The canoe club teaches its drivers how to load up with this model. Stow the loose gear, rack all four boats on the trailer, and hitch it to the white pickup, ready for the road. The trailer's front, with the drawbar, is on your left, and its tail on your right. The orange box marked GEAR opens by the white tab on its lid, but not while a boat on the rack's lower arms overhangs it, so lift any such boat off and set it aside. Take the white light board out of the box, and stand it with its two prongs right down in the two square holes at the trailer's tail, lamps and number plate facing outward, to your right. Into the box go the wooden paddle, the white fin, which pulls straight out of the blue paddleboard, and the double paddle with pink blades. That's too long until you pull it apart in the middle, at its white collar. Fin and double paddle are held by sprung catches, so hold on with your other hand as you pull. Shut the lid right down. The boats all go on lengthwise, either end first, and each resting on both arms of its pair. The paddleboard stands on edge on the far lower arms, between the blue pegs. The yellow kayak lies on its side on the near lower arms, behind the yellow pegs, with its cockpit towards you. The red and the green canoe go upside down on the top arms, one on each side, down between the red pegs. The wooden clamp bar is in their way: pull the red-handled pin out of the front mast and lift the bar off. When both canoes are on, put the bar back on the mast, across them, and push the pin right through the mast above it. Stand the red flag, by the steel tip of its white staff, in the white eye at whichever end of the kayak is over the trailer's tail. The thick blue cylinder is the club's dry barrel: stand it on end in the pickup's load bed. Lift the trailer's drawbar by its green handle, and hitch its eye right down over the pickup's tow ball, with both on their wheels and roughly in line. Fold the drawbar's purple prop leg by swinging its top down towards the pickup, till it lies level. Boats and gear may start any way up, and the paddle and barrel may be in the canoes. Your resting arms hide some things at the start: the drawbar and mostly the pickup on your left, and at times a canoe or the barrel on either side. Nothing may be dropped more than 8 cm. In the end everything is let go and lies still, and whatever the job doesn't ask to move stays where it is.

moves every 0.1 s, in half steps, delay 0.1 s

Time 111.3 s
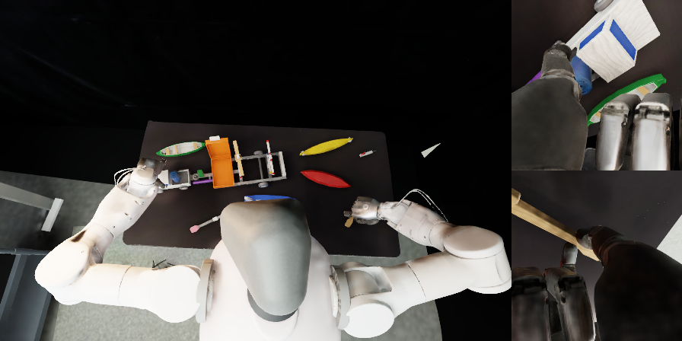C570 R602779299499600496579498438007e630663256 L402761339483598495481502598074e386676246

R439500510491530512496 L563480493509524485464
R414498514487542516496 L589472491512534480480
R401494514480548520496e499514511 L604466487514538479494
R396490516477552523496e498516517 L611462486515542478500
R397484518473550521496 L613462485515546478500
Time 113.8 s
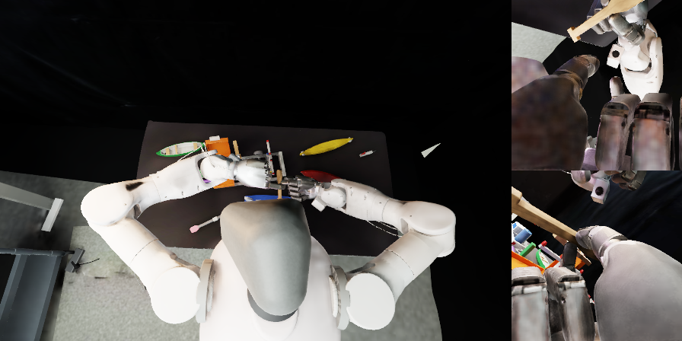C570 R524735326413452490549416477007e621686276 L517719316563578506578437494024e404674285

R499470506473506557496e483550508
R501476504477504551496
R502480503477504546496
R501486502485504532496
R500492500490502520496
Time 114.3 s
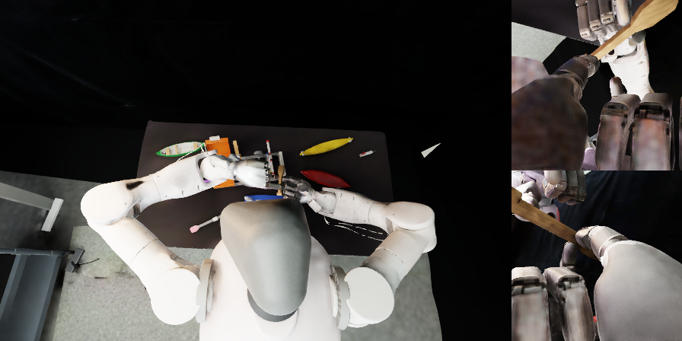C570 R524728328445417509582444491007e617697279 L517719316563577506578437494024e404673286

R500494503496502511496 Le505484503
Re504512492 Le505484503
Re505510491
hold
hold
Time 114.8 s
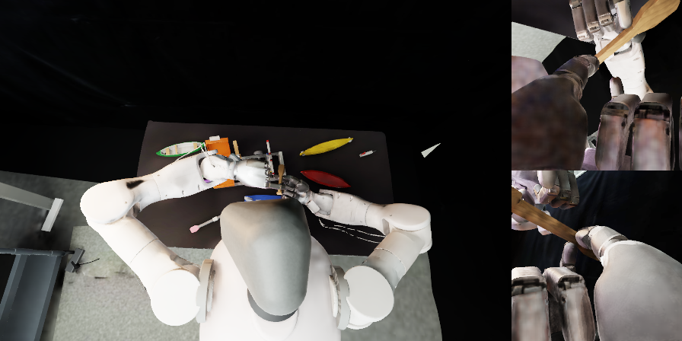C570 R524727328451414512586450491007e616700278 L518718316563577506577437494024e405671286

hold
hold
hold
hold
hold
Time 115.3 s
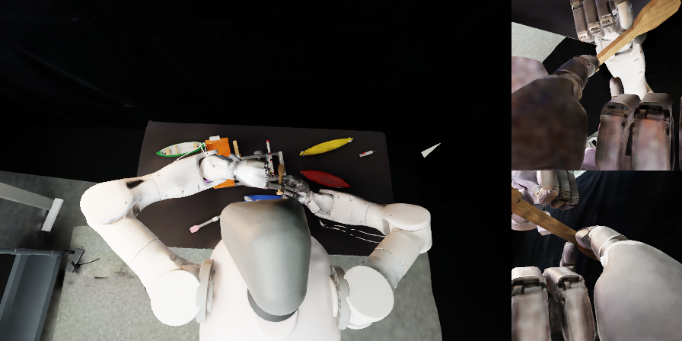C570 R524727328451414512586450491007e616700278 L517719316563577506578437494024e405671286

L507506499
L514514502
L517522502
L520526500498500501500
L517524499
L514520502
